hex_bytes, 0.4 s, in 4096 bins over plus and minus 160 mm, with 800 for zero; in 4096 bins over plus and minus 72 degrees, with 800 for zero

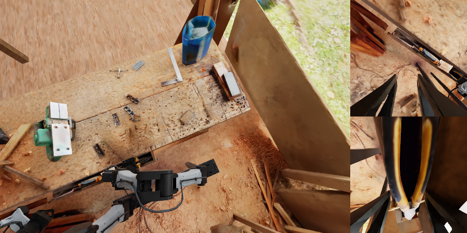R -250 914 -59, -1 97 23, -39 -22 90, 68. L -567 718 -262, -20 97 14, 56 0 83, 41. Camera 871, 0 96 27, 100 0 0

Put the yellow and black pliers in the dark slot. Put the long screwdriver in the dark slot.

80B81B6008038048004AE80080080080080080095F
